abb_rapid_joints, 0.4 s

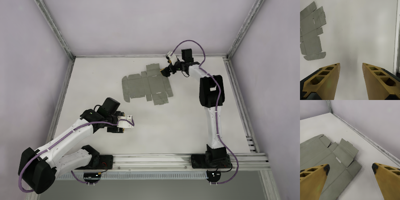R joints 10 141 110 -12 -38 -28, 590 -96 82, 46 71 -53, 83 -56 -4, 93. L joints -35 58 39 -46 8 59, 178 154 117, 26 -35 -90, -95 4 -29, 49. Camera -157 11 955, 49 0 -87, -1 -100 0
T_ROB_R: MoveAbsJ [9.6,141.3,110.4,-11.6,-38.2,-27.5], vmax, fine, tool0;
T_ROB_R: g_MoveTo 93.0;
T_ROB_L: MoveAbsJ [-35.0,57.8,39.2,-46.0,8.3,59.0], vmax, fine, tool0;
T_ROB_L: g_MoveTo 49.0;

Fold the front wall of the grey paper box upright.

T_ROB_R: MoveAbsJ [10.0,142.8,112.2,-14.4,-39.8,-28.5], vmax, fine, tool0;
T_ROB_L: MoveAbsJ [-34.8,56.8,40.9,-40.5,7.2,58.7], vmax, fine, tool0;
T_ROB_L: g_MoveTo 48.5;
